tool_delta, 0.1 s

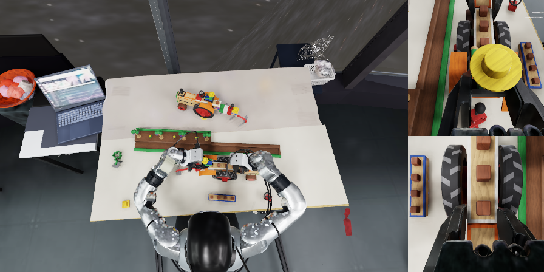R 118 911 216, -53 85 3, 6 1 100, 31. L -7 883 224, 80 59 -6, -6 -1 -100, 29. Camera 1031, -2 93 37, 100 2 0

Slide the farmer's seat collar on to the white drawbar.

R500500500500500500486 L501500504500500500486
